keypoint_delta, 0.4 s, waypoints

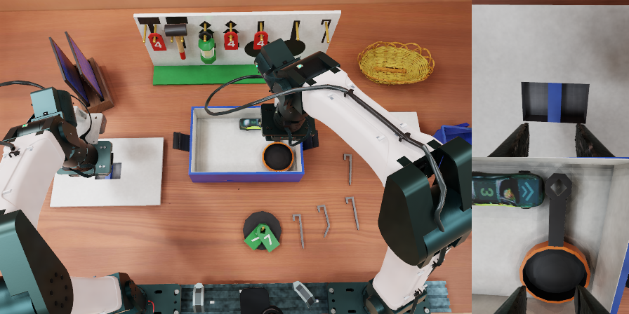R 87 697 282, -6 100 3, 100 6 3, 35. L -309 726 226, -4 99 14, 100 4 3, 33. Camera 795, -1 95 32, 100 1 0

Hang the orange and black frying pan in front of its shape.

R497545532514503482505498480 L500500500496500499505500500
